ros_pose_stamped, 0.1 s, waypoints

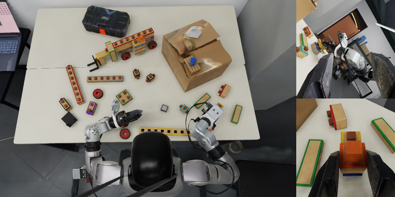R 269 -309 74, 60 -62 -50, -71 -70 0, 31. L 239 44 169, 24 -94 25, -55 9 83, 46. Camera 14 3 1034, 32 0 -95, -2 -100 -1
right_pose: {position: {x: 0.2686, y: -0.3087, z: 0.0739}, orientation: {x: 0.799, y: -0.335, z: 0.460, w: 0.194}}
right_gripper: {position: 0.0309}
left_pose: {position: {x: 0.2394, y: 0.0442, z: 0.1690}, orientation: {x: 0.605, y: -0.085, z: 0.302, w: 0.732}}
left_gripper: {position: 0.0462}

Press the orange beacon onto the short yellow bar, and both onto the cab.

right_pose: {position: {x: 0.2656, y: -0.3089, z: 0.0713}, orientation: {x: 0.799, y: -0.336, z: 0.458, w: 0.195}}
right_gripper: {position: 0.0000}
left_pose: {position: {x: 0.2395, y: 0.0443, z: 0.1688}, orientation: {x: 0.605, y: -0.084, z: 0.302, w: 0.732}}
left_gripper: {position: 0.0468}
